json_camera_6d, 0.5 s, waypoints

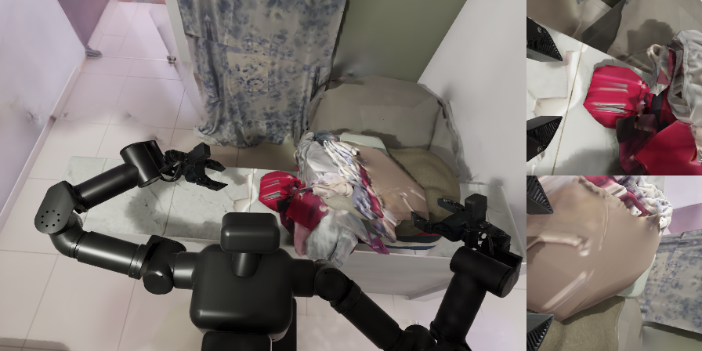R 516 99 1031, -36 -36 86, 90 -36 23, 103. L -151 9 1196, 66 22 72, 18 88 -43, 63. Camera 1240, 2 -48 -88
{"right": {"position": [0.516, 0.099, 1.031], "rotation": [-0.228, -0.863, -0.452, 0.904, -0.360, 0.231], "gripper": 0.103}, "left": {"position": [-0.151, 0.009, 1.196], "rotation": [0.734, -0.413, -0.539, 0.178, 0.883, -0.435], "gripper": 0.063}}

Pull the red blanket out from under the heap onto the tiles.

{"right": {"position": [0.516, 0.099, 1.031], "rotation": [-0.228, -0.863, -0.452, 0.904, -0.360, 0.231], "gripper": 0.103}, "left": {"position": [0.016, 0.010, 1.264], "rotation": [0.801, -0.177, -0.571, -0.147, 0.868, -0.475], "gripper": 0.049}}
